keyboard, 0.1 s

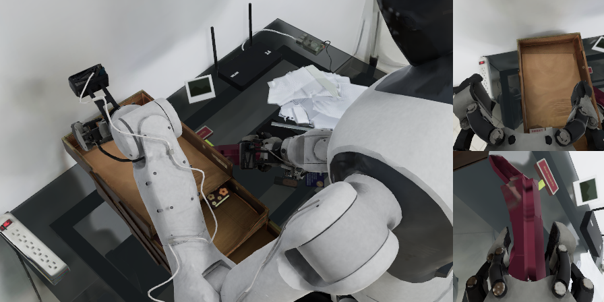R 58 1088 878, -72 55 43, 0 -61 79, 61. L -257 780 710, -50 60 62, 78 1 62, 120. Camera 1137, 0 78 63, 100 0 0

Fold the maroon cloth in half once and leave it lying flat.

R> r2 l1 x5
